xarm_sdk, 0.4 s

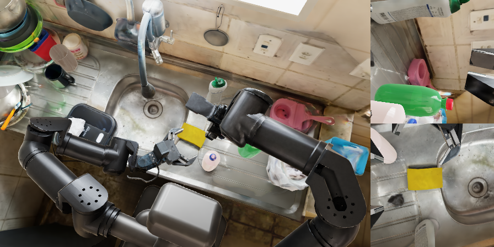R 380 9 280, 9 18 -98, 99 -15 6, 53. L 330 65 157, 75 -63 -22, -65 -76 -1, 106. Camera 124 5 1201, 24 10 -96, 38 -93 -1
right.set_servo_cartesian([379.7, 9.1, 279.7, 176.3, -11.3, 82.3])
right.set_gripper_position(426)
left.set_servo_cartesian([330.2, 65.0, 156.8, -178.6, -77.1, -41.5])
left.set_gripper_position(844)

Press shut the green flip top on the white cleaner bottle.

right.set_servo_cartesian([397.5, 18.1, 284.4, 176.1, -14.0, 78.8])
left.set_servo_cartesian([355.4, 72.3, 158.7, -178.5, -77.5, -40.0])
left.set_gripper_position(850)
